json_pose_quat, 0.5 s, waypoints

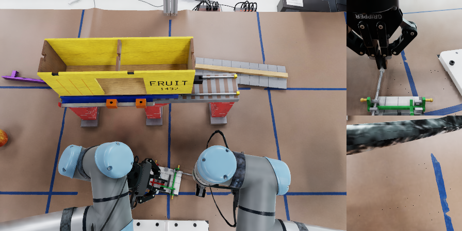R 254 -114 29, 0 0 -100, -98 22 0, 8. L 228 13 43, -16 -69 -71, -97 22 0, 26. Camera 188 -17 806, 35 -1 -94, -1 -100 1
{"right": {"position": [0.254, -0.114, 0.029], "rotation": [0.000, 0.625, -0.781, 0.003], "gripper": 0.008}, "left": {"position": [0.228, 0.013, 0.043], "rotation": [0.299, 0.575, -0.723, 0.239], "gripper": 0.026}}

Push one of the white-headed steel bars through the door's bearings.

{"right": {"position": [0.257, -0.100, 0.029], "rotation": [0.000, 0.625, -0.781, 0.002], "gripper": 0.002}, "left": {"gripper": 0.001}}
